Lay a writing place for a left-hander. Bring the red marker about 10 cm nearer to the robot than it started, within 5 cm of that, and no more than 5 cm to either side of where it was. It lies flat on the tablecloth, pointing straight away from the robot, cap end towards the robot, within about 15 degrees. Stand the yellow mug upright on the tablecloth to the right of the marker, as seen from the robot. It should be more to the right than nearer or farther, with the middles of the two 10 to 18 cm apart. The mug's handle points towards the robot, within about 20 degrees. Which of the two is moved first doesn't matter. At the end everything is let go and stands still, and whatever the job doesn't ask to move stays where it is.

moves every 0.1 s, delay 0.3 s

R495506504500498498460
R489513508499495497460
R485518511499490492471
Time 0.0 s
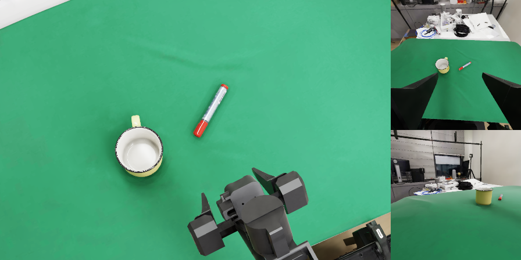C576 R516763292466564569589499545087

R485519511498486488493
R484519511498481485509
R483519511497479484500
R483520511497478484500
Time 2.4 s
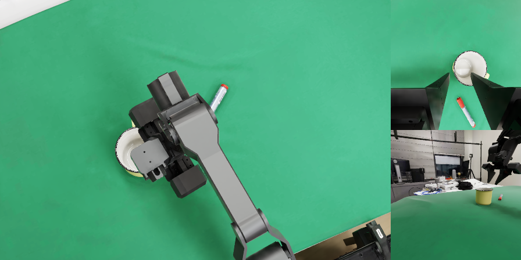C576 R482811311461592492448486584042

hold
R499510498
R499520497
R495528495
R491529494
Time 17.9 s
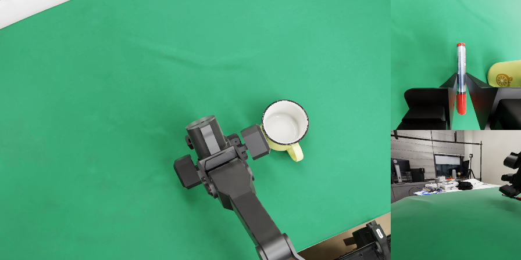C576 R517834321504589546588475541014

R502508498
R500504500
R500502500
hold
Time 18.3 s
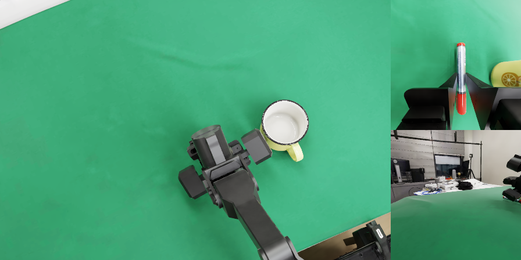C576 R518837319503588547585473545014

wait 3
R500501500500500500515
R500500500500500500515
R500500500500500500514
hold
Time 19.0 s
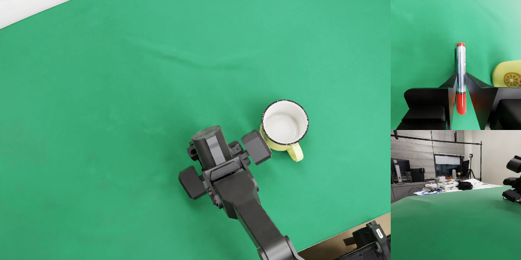C576 R518838319503588547585473545014

hold
hold
hold
hold
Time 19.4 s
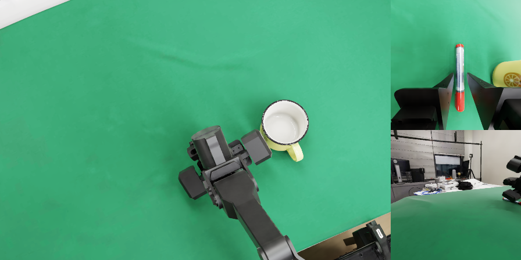C576 R518838319503588547585473545027

hold
R499490497500500500509
R498480493500499500509
R500465484500500500505
R501456478
R504453472
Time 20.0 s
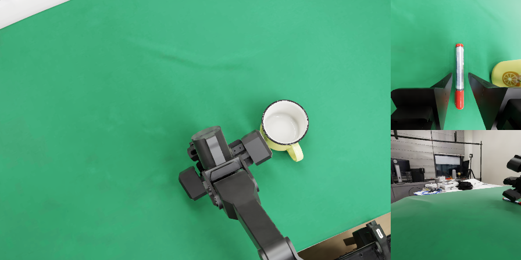C576 R518835318503588547585473546038

R506455471
R507465476
R506474482
R503488490
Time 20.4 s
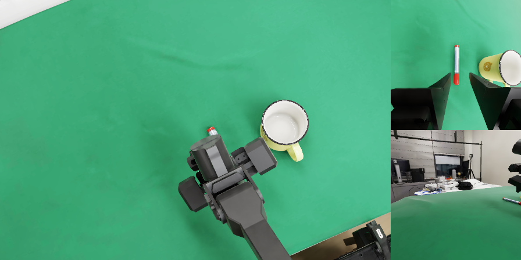C576 R519816308503588547585473546035

R501496496
hold
hold
hold
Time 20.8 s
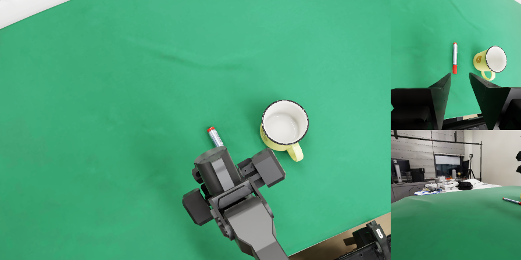C576 R521810303503588547585473546035

hold
hold
hold
hold
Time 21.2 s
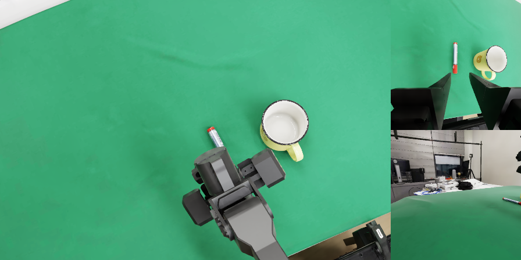C576 R521810303503588547585473546035

hold
hold
hold
hold
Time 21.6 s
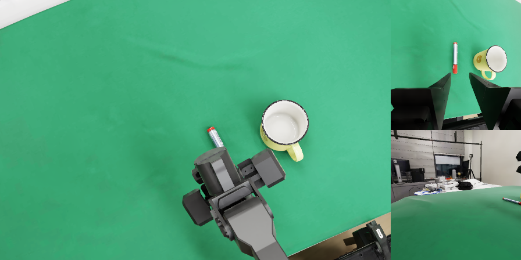C576 R521810303503588547585473546035

hold
hold
hold
hold
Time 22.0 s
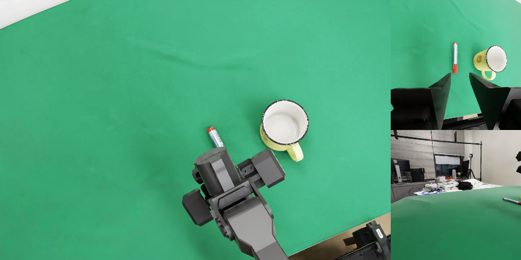C576 R521810303503588547585473546035

done
